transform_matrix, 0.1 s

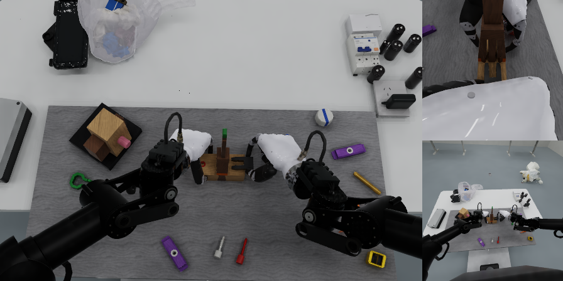R 444 -70 85, 1 76 -65, 100 0 1, 26, tips -56 114 185, -63 165 204, -63 120 151, -83 124 141, -103 129 132. L 443 18 64, -23 -47 -86, 97 -16 -17, 52, tips 35 104 188, 38 190 198, 43 127 147, 64 131 139, 85 135 132. Camera 150 3 977, 36 1 -93, 2 -100 0
right matrix: -0.004 1.000 0.010 0.444 0.649 -0.005 0.761 -0.070 0.761 0.009 -0.649 0.085; gripper: 0.026; thumb: -0.056 0.114 0.185; index: -0.063 0.165 0.204; middle: -0.063 0.120 0.151; ring: -0.083 0.124 0.141; little: -0.103 0.129 0.132
left matrix: 0.057 0.972 -0.228 0.443 0.871 -0.160 -0.465 0.018 -0.489 -0.172 -0.855 0.064; gripper: 0.052; thumb: 0.035 0.104 0.188; index: 0.038 0.190 0.198; middle: 0.043 0.127 0.147; ring: 0.064 0.131 0.139; little: 0.085 0.135 0.132

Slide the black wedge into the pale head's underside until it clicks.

right matrix: 0.019 0.999 0.025 0.442 0.642 -0.032 0.766 -0.060 0.767 0.001 -0.642 0.085; gripper: 0.000
left matrix: 0.057 0.972 -0.228 0.443 0.870 -0.160 -0.465 0.018 -0.489 -0.172 -0.855 0.064; gripper: 0.005; index: 0.038 0.189 0.198
